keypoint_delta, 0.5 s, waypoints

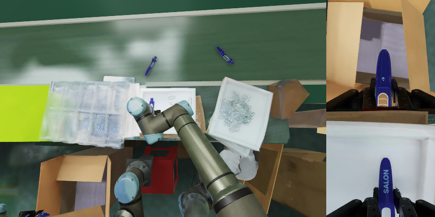R -148 813 71, 0 100 -1, -100 0 1, 27. L -752 736 -491, -1 100 0, 12 0 -99, 28. Camera 894, -9 99 13, 100 9 0

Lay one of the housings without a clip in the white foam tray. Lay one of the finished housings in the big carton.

R500481501523501499477501500 L511561511502498513508501458
